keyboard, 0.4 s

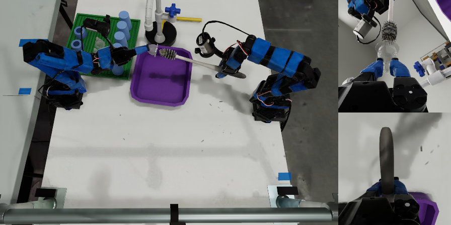R 172 582 333, -19 98 11, -17 8 -98, 10. L -62 514 379, 95 -12 29, -10 75 65, 8. Camera 672, 2 94 33, 100 -2 0

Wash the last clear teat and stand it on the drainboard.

R> a16 r2 w3 j1 x10 L> x8
